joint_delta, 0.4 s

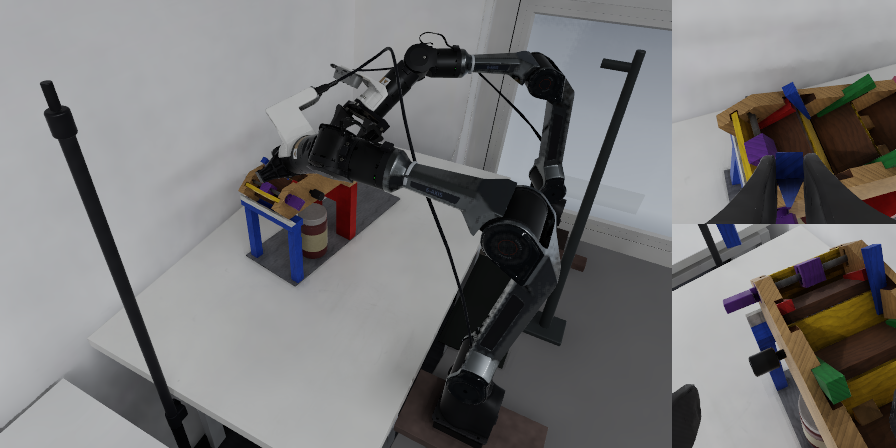R joints 28 101 -96 41 47 -43, 386 29 295, 38 73 -57, 83 -54 -13, 88. L joints 1 83 -80 -46 46 37, 414 195 332, 72 -47 -51, -42 -88 22, 11. Camera -27 787 775, 38 -68 -63, -87 -49 0

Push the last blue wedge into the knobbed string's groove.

R500500500500500500501 L479534495476466330489
